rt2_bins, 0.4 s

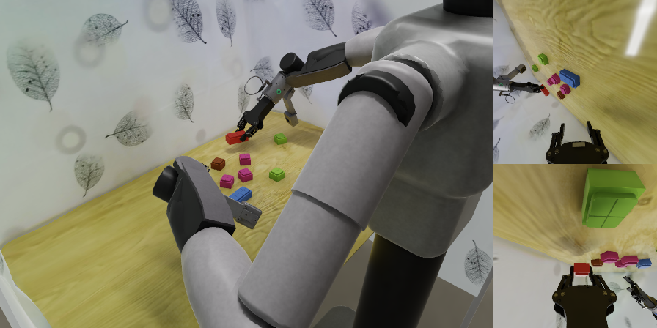R 587 -115 53, 24 66 -71, -94 34 0, 32. L 442 169 85, 62 -55 -56, -4 69 -72, 52. Camera -182 620 632, 60 -59 -54, -70 -71 0

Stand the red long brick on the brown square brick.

0 128 128 128 128 128 128 161 132 113 126 151 113 96 70
